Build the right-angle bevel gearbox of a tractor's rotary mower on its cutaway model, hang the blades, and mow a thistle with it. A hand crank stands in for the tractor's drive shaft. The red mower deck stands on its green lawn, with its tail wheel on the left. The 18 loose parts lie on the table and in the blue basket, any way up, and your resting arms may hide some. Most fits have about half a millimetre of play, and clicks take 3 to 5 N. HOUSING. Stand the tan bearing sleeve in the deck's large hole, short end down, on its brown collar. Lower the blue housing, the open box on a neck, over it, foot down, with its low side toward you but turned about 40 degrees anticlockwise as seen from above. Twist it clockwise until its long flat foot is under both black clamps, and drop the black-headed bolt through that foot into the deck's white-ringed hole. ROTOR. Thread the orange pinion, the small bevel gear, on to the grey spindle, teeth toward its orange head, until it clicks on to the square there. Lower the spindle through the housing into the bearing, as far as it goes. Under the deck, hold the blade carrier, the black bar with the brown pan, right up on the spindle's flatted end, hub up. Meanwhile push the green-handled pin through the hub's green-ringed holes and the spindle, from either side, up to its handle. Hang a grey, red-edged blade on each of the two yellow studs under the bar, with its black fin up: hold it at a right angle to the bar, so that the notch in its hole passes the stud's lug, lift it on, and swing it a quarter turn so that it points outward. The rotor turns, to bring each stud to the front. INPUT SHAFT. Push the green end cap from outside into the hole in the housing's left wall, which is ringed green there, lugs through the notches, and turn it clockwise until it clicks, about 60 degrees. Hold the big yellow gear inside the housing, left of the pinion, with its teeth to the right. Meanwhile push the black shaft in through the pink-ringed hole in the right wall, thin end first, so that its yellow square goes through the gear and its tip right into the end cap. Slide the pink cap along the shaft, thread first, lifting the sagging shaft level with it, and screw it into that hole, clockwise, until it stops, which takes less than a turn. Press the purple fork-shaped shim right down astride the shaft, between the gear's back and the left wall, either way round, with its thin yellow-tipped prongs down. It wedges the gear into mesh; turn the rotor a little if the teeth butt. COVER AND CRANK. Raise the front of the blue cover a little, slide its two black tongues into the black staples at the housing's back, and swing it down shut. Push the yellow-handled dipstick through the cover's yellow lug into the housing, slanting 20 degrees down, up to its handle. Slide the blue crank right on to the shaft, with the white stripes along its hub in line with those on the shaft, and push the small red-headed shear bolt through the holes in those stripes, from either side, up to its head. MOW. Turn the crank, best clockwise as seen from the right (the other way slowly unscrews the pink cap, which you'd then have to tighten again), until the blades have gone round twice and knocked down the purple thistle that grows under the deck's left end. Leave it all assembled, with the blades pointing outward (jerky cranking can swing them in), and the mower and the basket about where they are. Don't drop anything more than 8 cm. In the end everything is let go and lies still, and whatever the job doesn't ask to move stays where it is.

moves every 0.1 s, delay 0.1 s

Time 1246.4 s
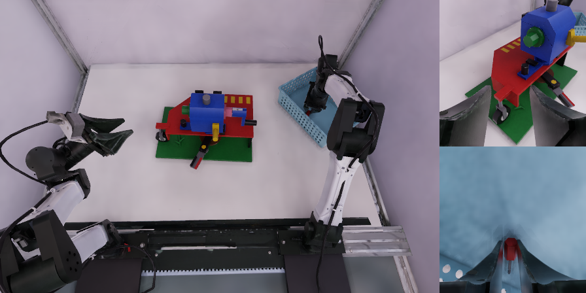C562 R592706399514592537593500464015 L434647342576487563564500423041

R499499500500500500486
R499499500500500500486
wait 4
R506482500
R513464501501500500490
R515451509506495502490
R516443519512490504490
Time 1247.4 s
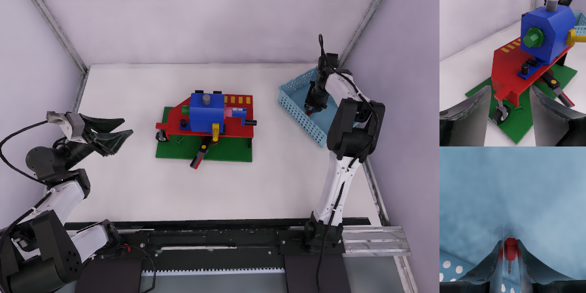C562 R593702400514592537594500465015 L434647342576487563564500423041

R512452520515484506490
R505457519516480508490
R496460518518476507490
R491456520520474507490
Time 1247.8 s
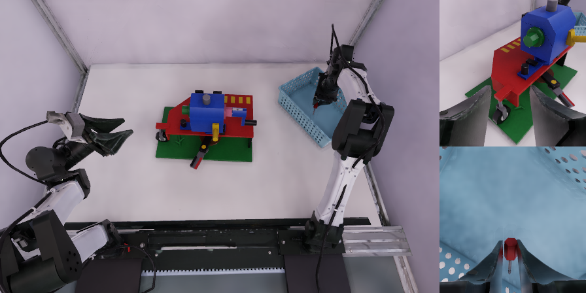C562 R598697403503589545597508477015 L434647342576487563564500423041

R485449515522473504490
R480445507522472503490
R472445493520471501490
R468445484519470499490
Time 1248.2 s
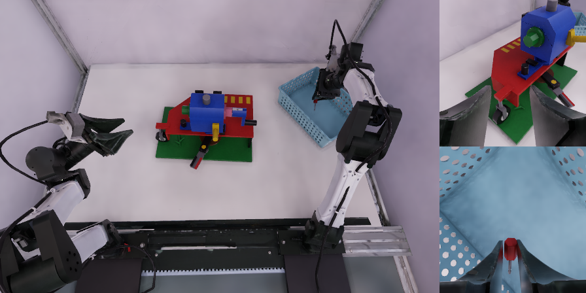C562 R593689404488583555599513501015 L434647342576487564564500423041

R467450476516472498490
R467455473514475497490
R469462477512478498490
R469470473511480498490
